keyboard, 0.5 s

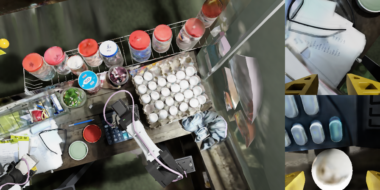R -42 1194 -56, 6 100 4, -16 -3 99, 65. L -501 1069 -269, 18 96 19, 75 -1 -66, 30. Camera 1235, 0 100 5, 100 0 0

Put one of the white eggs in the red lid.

R> f1
